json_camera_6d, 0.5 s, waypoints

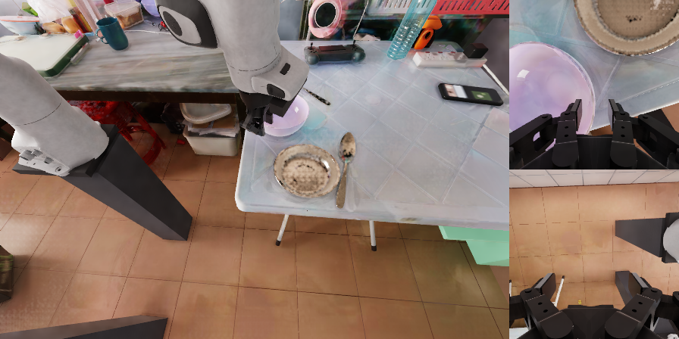R -207 221 35, -2 52 85, -99 -11 5, 85. L 24 -112 498, 14 36 92, -52 82 -24, 32. Camera 441, -3 -54 -84
{"right": {"position": [-0.207, 0.221, 0.035], "rotation": [-0.114, 0.845, -0.523, -0.993, -0.106, 0.046], "gripper": 0.085}, "left": {"position": [0.024, -0.112, 0.498], "rotation": [0.843, 0.444, -0.304, -0.520, 0.819, -0.245], "gripper": 0.032}}

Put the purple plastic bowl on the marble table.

{"right": {"position": [-0.207, 0.221, 0.036], "rotation": [-0.114, 0.845, -0.523, -0.993, -0.106, 0.046], "gripper": 0.085}, "left": {"position": [0.028, -0.109, 0.502], "rotation": [0.841, 0.436, -0.320, -0.518, 0.818, -0.248], "gripper": 0.029}}
